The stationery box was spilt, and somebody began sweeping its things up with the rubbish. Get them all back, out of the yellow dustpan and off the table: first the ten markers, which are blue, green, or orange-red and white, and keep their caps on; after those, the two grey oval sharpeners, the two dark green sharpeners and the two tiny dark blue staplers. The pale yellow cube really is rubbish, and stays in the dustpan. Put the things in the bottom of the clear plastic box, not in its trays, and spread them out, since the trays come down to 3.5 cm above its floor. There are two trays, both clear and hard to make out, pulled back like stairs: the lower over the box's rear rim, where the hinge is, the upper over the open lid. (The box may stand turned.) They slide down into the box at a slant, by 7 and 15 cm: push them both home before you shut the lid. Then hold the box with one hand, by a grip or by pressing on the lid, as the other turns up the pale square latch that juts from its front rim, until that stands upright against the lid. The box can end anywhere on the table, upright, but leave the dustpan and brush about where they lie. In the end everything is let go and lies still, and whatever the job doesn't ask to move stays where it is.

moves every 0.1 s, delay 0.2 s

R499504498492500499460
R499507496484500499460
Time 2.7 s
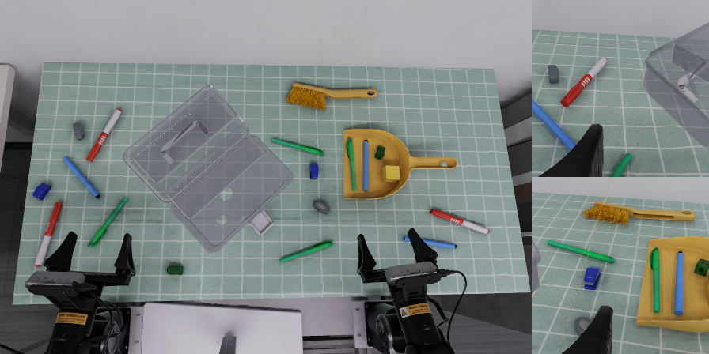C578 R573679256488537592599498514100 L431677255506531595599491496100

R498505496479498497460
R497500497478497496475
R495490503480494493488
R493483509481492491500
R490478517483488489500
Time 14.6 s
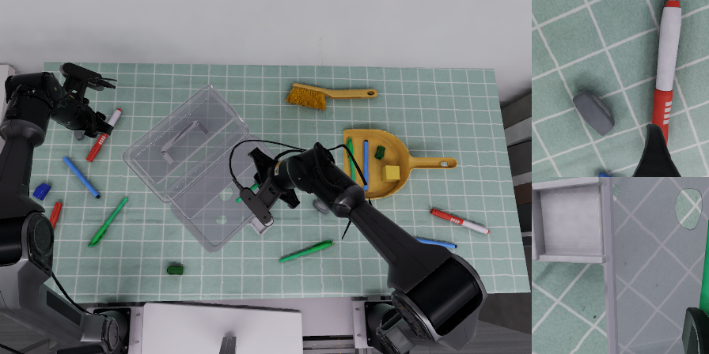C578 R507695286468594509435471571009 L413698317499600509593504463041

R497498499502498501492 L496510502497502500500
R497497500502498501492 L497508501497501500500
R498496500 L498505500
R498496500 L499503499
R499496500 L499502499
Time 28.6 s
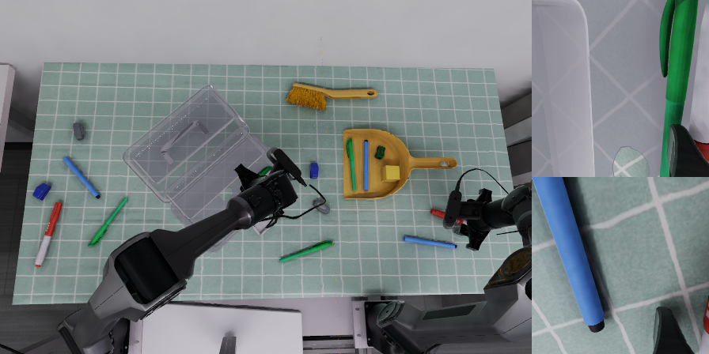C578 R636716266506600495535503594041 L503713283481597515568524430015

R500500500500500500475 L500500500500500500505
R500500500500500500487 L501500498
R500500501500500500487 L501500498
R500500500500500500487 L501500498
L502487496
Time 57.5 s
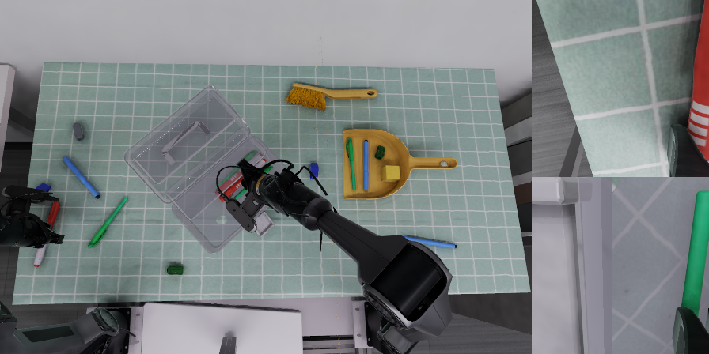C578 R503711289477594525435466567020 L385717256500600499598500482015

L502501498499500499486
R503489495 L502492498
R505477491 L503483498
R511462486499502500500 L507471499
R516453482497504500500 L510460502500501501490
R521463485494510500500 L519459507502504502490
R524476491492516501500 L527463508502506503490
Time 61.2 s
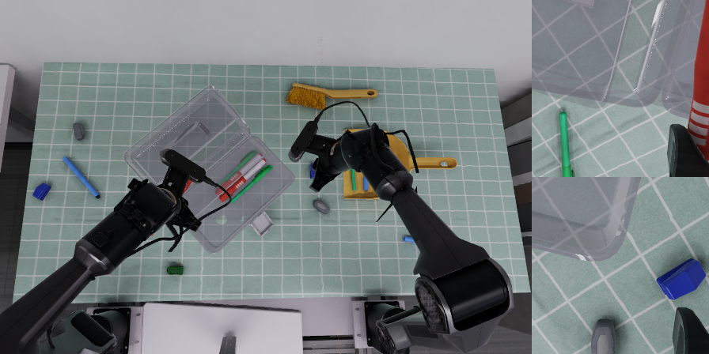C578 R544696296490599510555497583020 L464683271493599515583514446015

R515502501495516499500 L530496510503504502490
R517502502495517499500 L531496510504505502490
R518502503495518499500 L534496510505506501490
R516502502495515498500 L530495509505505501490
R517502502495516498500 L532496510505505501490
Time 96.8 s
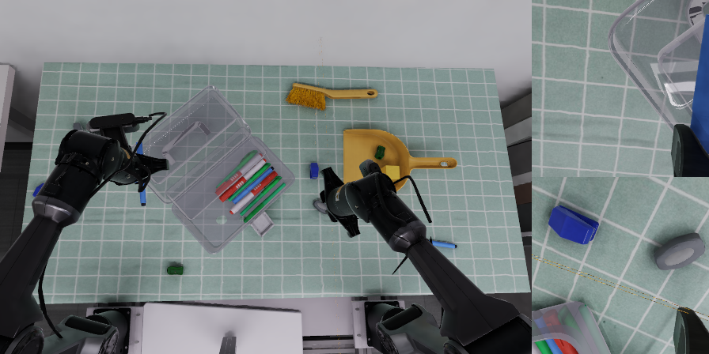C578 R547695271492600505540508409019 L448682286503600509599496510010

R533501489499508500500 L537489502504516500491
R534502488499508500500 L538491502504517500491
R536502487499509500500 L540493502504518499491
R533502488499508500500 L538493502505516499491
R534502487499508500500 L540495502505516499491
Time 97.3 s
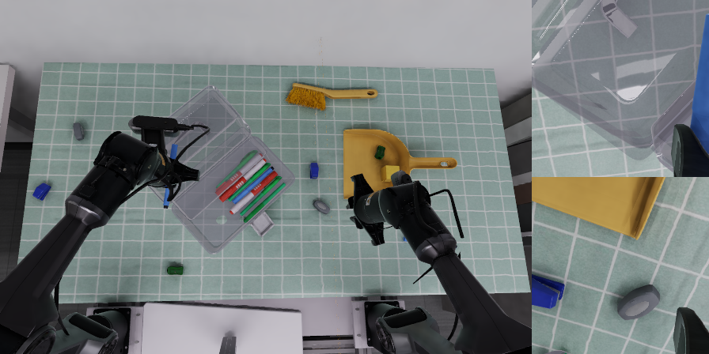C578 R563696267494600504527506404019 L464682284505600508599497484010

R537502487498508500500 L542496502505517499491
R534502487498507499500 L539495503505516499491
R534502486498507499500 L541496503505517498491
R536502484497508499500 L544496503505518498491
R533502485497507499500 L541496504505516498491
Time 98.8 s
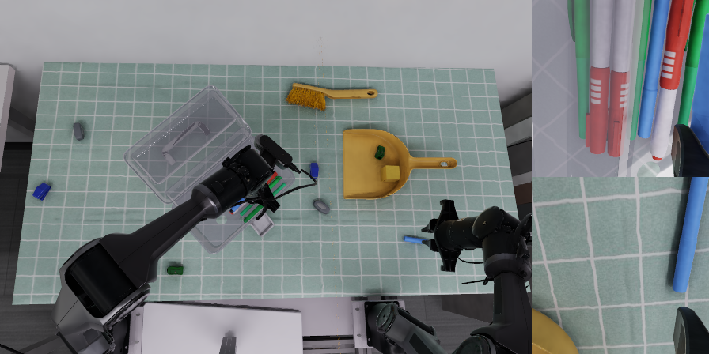C578 R603699254496600500491500400019 L504698280502600502573499432010

R517501497 L511491505503503497491
R515501498499501498500 L510491504503503497490
R514500499500501498500 L510490504503503497490
R513500499500502498500 L511490504503503497490
R513500499 L511490504502502497490
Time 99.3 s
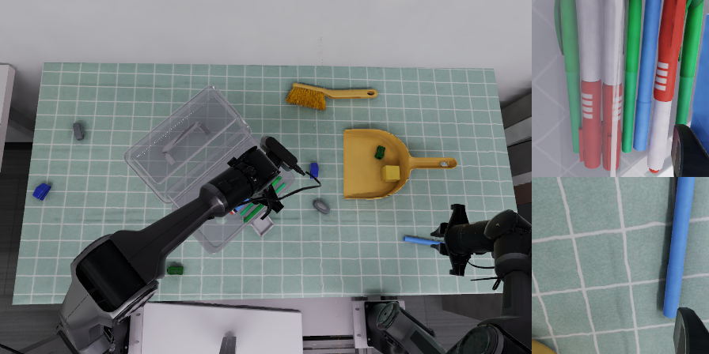C578 R608699252496600499487498401019 L505700281502600501571500430011

R513500499500501499500 L511490503502502498490
R511500500 L509489503503502498490
R508500501 L508488503503502497490
R505499502 L508487503503501497490
R505499502 L508487503503501497490
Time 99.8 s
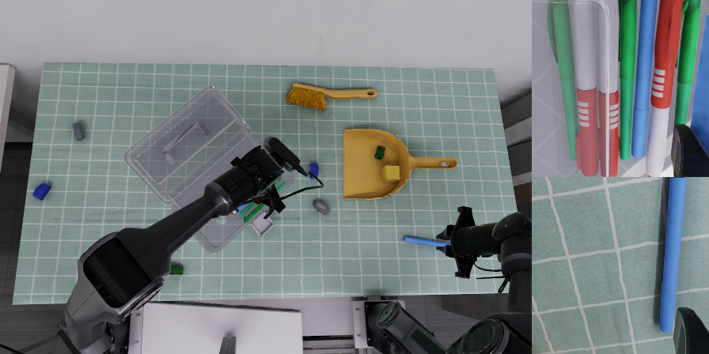C578 R611700251496600498485498401019 L506701281501600501570500429011

R505499502 L507487503503501497490
R504499502 L506489503502501497490
R503499502 L503491502
R503500501 L502493501
R502500501 L501495501
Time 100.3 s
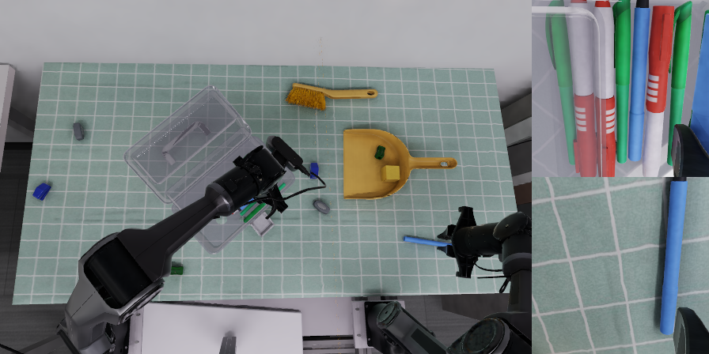C578 R612700251496600499485498401019 L508700282503600502569499428011

L501496501
L500498500
hold
hold
hold
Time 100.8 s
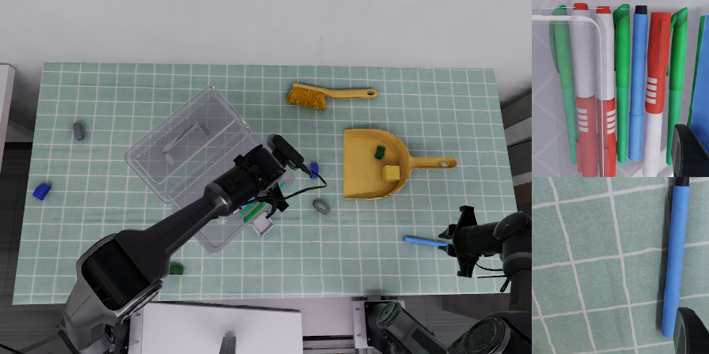C578 R612700251497600499485498401019 L508698282504600503569499428011

hold
hold
R502511501499500500518 L500508500499500502490
R503522503499500500518 L501516500498500503490
R504527504500500500509 L501521501498499504490
R501527502 L502523501497499504490
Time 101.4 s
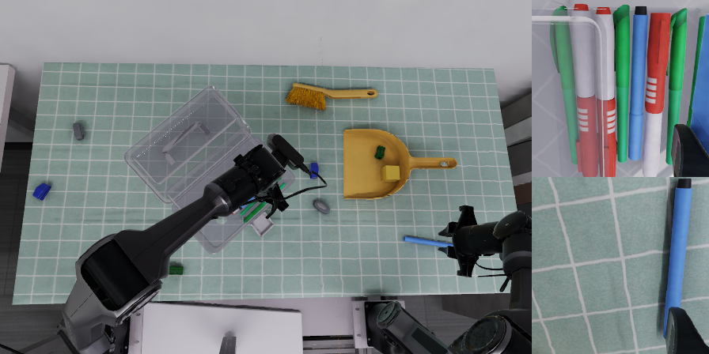C578 R614702252497600499485498401036 L508699282504600503569499428011

R499524500 L502521501498499503490
R497516499 L501514501
R496513498 L501512502
R495512498 L501511502499500502490
R494513497 L501513502
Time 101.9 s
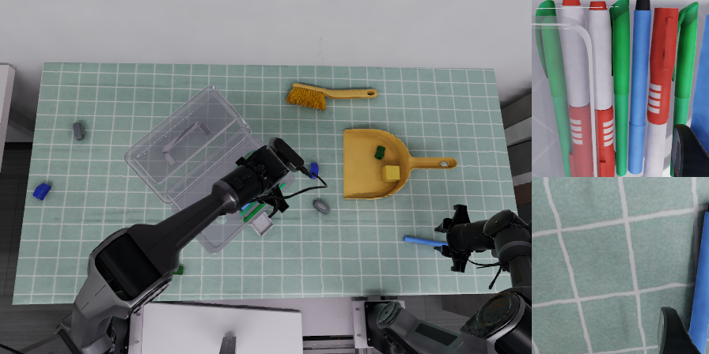C578 R616710253499600499485499401036 L508704282500600500569500428011

R494512497 L501513502
R494512497 L501512502
R494512498 L501511502499499501490
R494511498 L502511503
R493508498 L502510503
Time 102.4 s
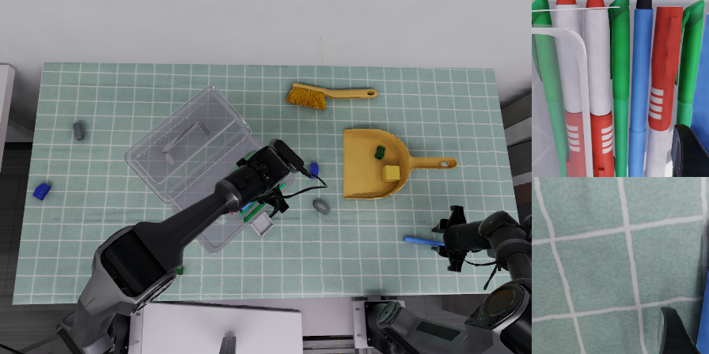C578 R616714253499600499485499401036 L508707281498600498569500428011

R493505497 L501507503
R493503497 L501506503
R493503497 L501505503
R493503497 L501505503
R493503498 L501505503
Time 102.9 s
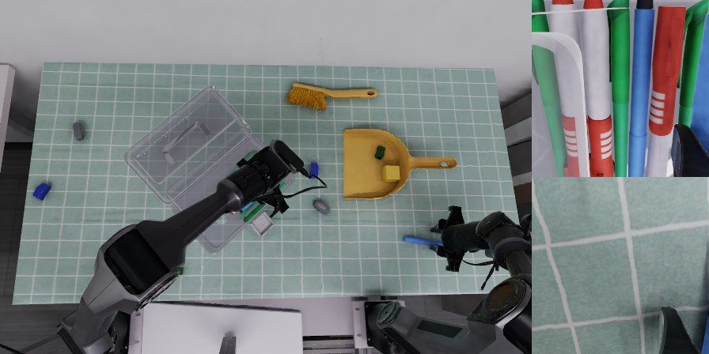C578 R616715253499600499485499401036 L508708281498600498569500427011

R494502498 L501504503
R496501499 L501503503
R498500499 L501501502
hold
hold
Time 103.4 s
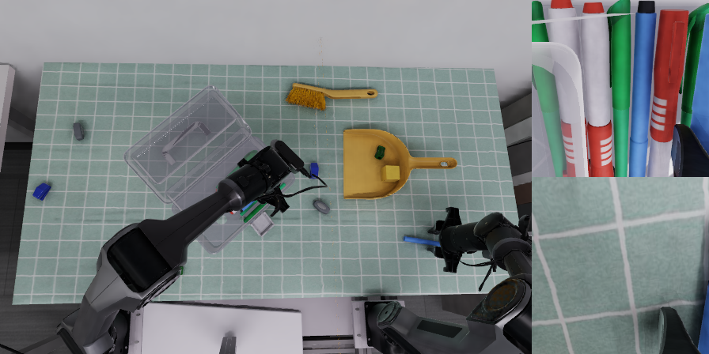C578 R615716252497600498485498401036 L509710282498600498569500428011

hold
R500500500500500499464 L499500500500500500514
R500500500500500499464 L499500500500500500508
R500500500500501500479 L500500500500500501505
R501499501500501500491
R501499501500501499491
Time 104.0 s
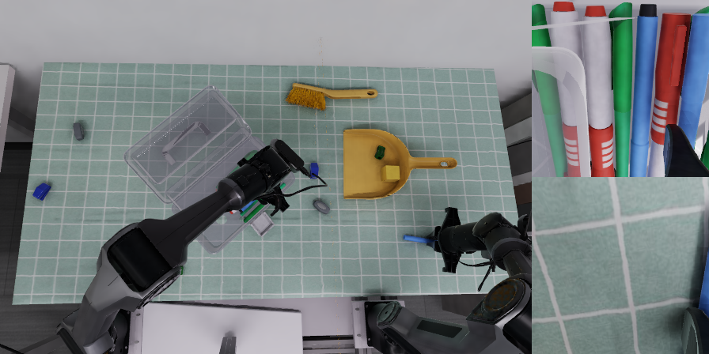C578 R614716252497600498486498401010 L509710282498600498569500428019

R501499501500500499491 L499501499
R500489501 L498489498502500498500
R499479500 L497476497505500495500
R491469503500498499491 L493461497506500493500
R483463504499496500491 L490449498508500492500
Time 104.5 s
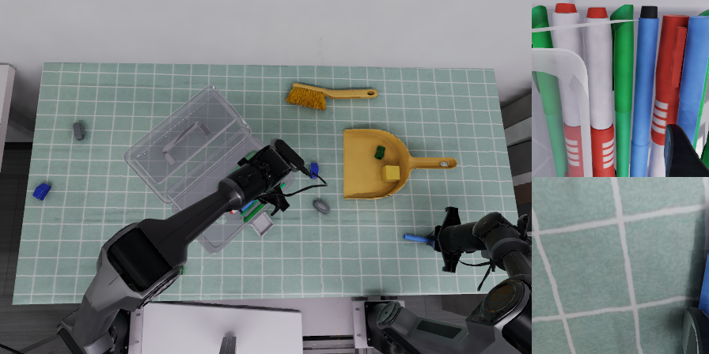C578 R614714253498600499485499401010 L508708282499600499570500428019

R474471507498493500491 L483451499507499493500
R468481507498492500491 L475458500505498495500
R466488508498492499491 L470465501504498497500
R466490507499492499491 L464473501503497499500
R465493505498492499491 L458479499502497500500
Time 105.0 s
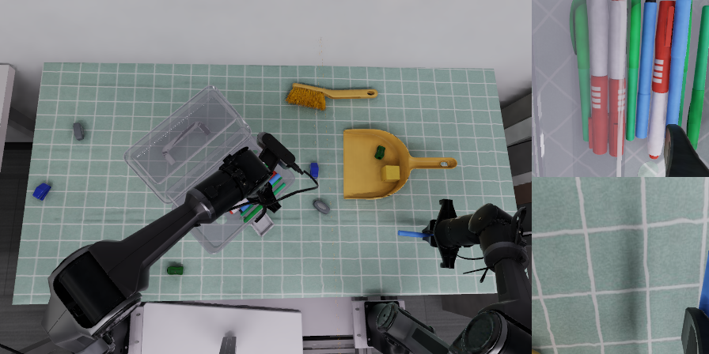C578 R605705256499600499493499400010 L503691282507599507571500430019

R465494504497492500491 L456482498501498500500
R477496501497495500491 L468488498
R477495501497495499491 L469489498500499501500
R474494504498493499491 L464489497500498501500
R468493506498492499491 L457488497500497501500
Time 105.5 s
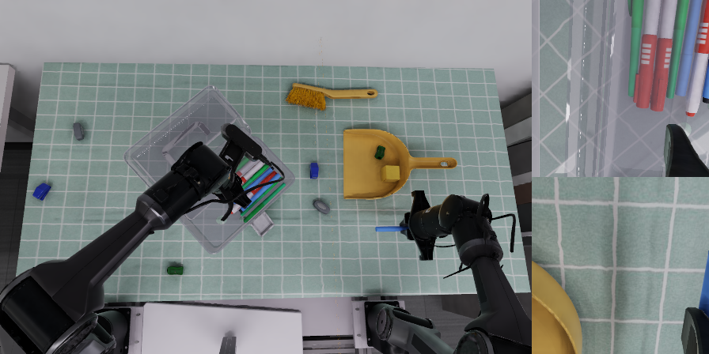C578 R591703259500600497505497400010 L488683283508599511575501434019

R479493505499495499491 L469491497
R479492507500495499491 L469492496501499501500
R475492508499494499491 L464492496501499501500
R469491510499492499491 L457491496501498501500
R479493507499495499491 L469492497
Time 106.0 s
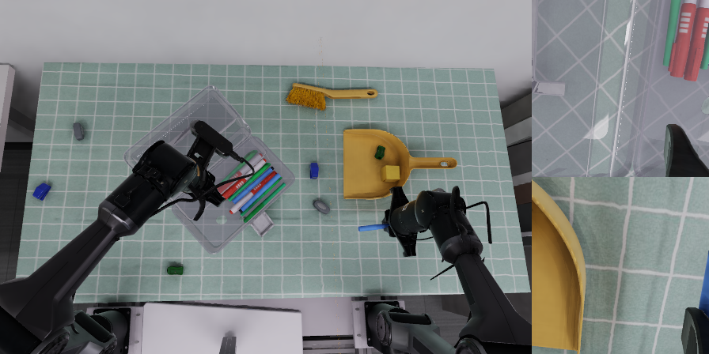C578 R581701261500600496514496401010 L475679282507599512577502437019

R479494506498495498491 L469495496501498501500
R475494506497493498491 L464497496501498501500
R469494508497492498491 L457498496502497501500
R479495505498494499491 L469498497
R479495505498495499491 L470499498501499501500
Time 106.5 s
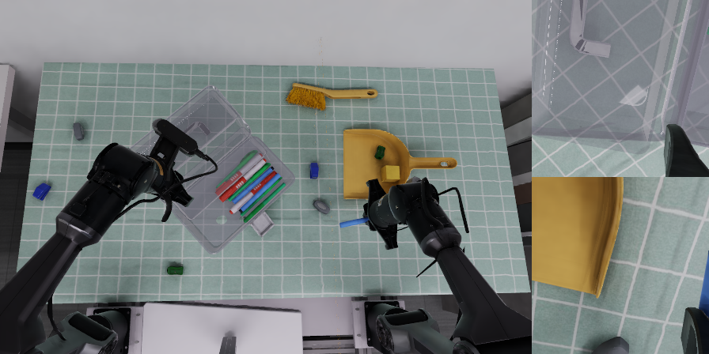C578 R567699265502600496525495403010 L458677282504599514581505442019

R475495506498494498491 L467501499500499501500
R469494508497492498491 L460503499499498501500
R479495506498495498491 L472502498
R479495506498495498491 L473505497498498500500
R475495507498494498491 L469507497497498501500
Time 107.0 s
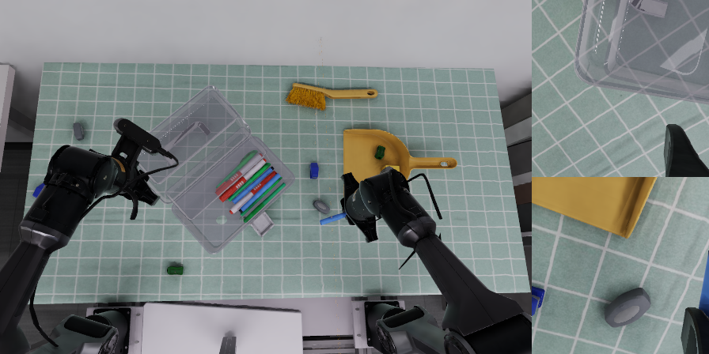C578 R557697267502600495534494406010 L444677282501599514583507445019

R470494508497492498491 L462510497495497501500
R479495506498494499491 L474507496496499500500
R479495505498494499491 L474510496495499500500
R475495506498494498491 L471514495494499500500
R469494508498492498491 L464518494492497500500
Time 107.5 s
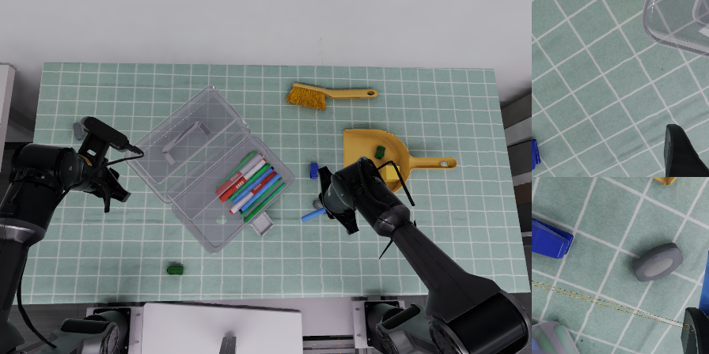C578 R546696270503600494543493410010 L430679282498599512585508448019

R478495505498495499491 L475514494494498499500
R479496506499494499491 L475514495494499498500
R475497507500494500491 L471515496495498498500
R468497508501492501491 L464517496494498498500
R478497506500494500491 L475512498496499498500
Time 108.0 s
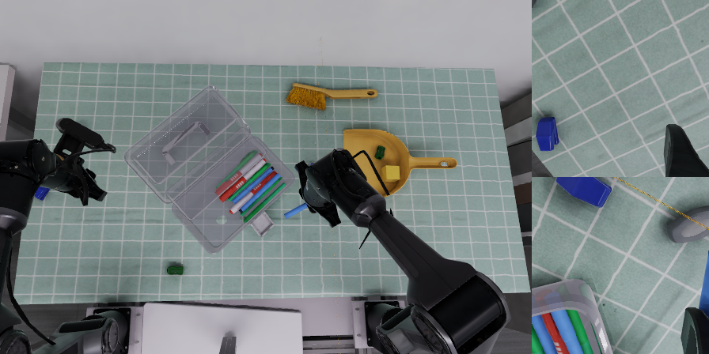C578 R535695273504600494551493415010 L416684281497600504588505452019

R477498506500494500491 L475511500497499498500
R474499507501493501491 L471511501498498498500
R468500508501492501491 L464513502498497498500
R477500505501494501491 L475509502
R477501506500494501491 L475510503500498498500
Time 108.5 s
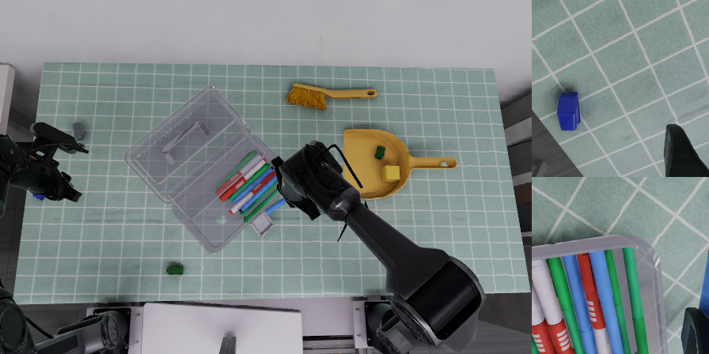C578 R523695277502600497559496420010 L402690280498600498590501456019

R475502507500493500491 L471512503
R472502508500492501491 L466513503501498498500
R478501504500493500491 L474510503
R487500502500495500491 L479510503501499499500
R493499501499497500491 L483511503501499499500
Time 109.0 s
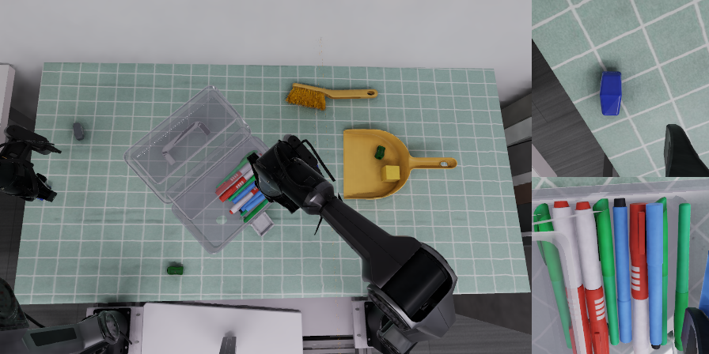C578 R512696279500600499566499425010 L389694279499600497591499459019

R496499501 L484512503
R497499500 L486510502502499499500
R498499499 L489508503
R498498499499498499491 L492506503
R498498499 L493506503501499499500
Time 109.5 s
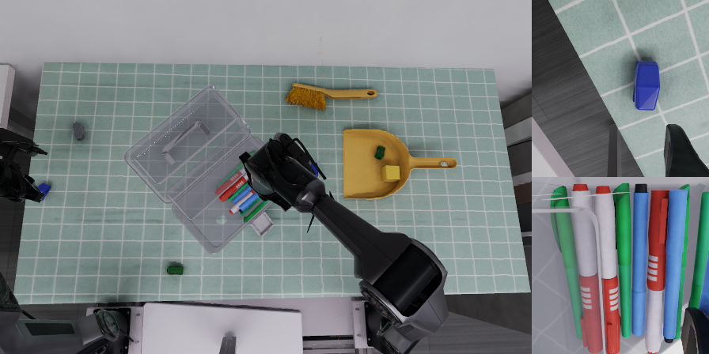C578 R510697280500600499567499426010 L383698279499600497592499461019

R498498499 L493506503
R498499500 L493506503
R498499500 L493505502
L496503502
L499502502
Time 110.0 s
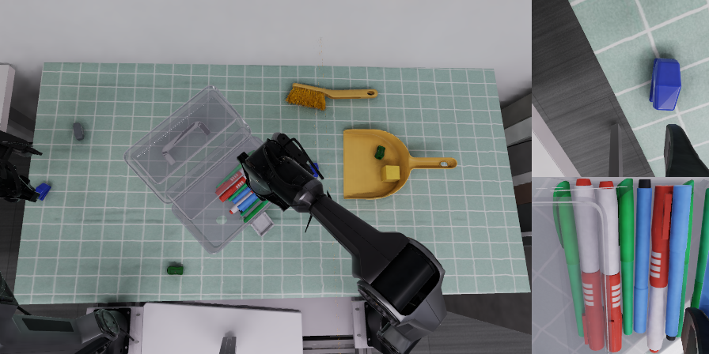C578 R509697280500600499568499426010 L380700279500600497592499462019

L500501503
L501501503
L501501502
L501501502
L501501502
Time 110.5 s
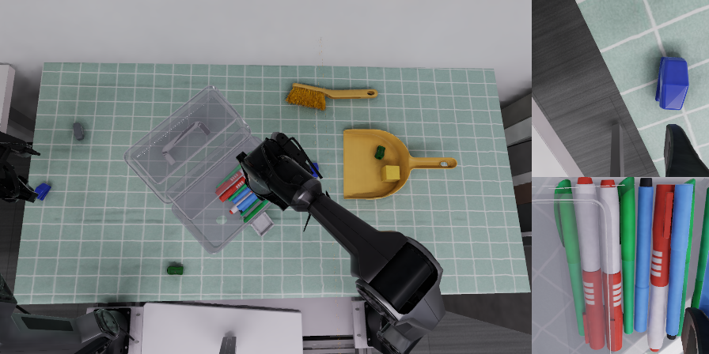C578 R509696280500600498568499427010 L379701279500600497592499462019

hold
hold
hold
hold
R496502504506499505491 L499511499500501500527
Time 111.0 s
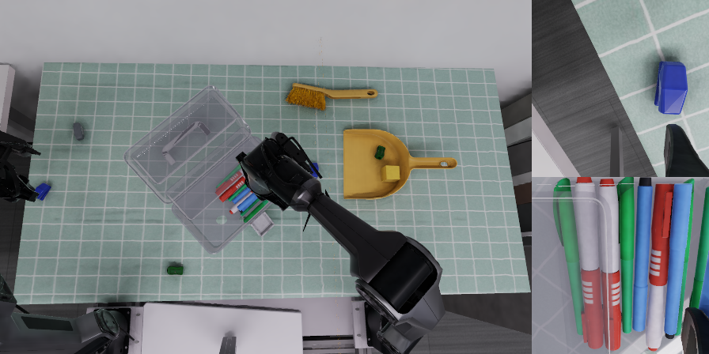C578 R509696280500600498568498427010 L379701280500600498592499462019

R493504508511499510491 L499522499500503500527
R493504508510500509491 L500519498500502500515
R492506511510500509491 L501521496499502499500
R493509511509500507491 L501521496499502499500
R494510511508500507491 L501521496
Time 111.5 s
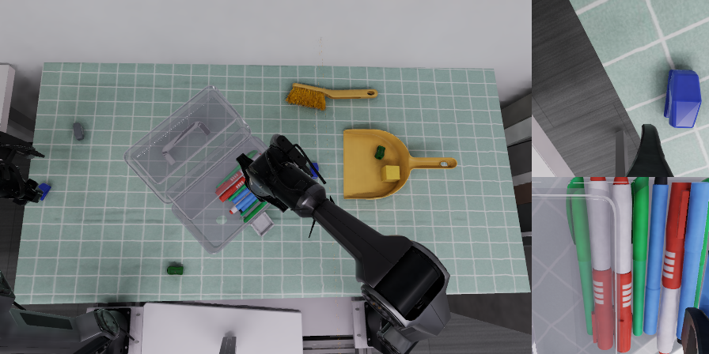C578 R508699281494600504569507428010 L378706280500600499591500460045

R495506510506500505491 L502515495
R497506508504500503491 L502513496
R498507506503500502491 L502512496
R499510506 L503513496
R500511505 L503512496499501499500
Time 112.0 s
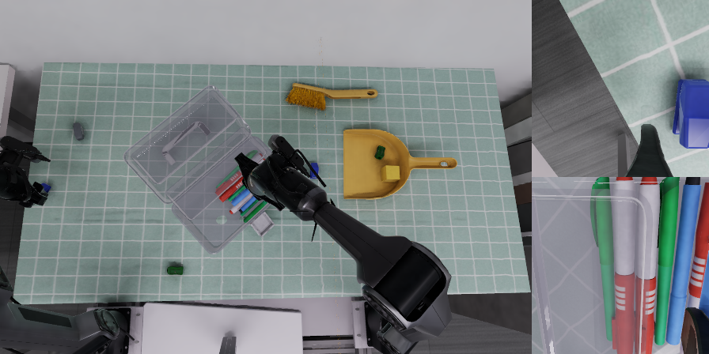C578 R506702283488599511568516428010 L378712280500600499591500458046

R501512505 L503512496
R501511505 L503511496
R501510505 L503510496
R502507505 L503507496
R503505504 L503505496
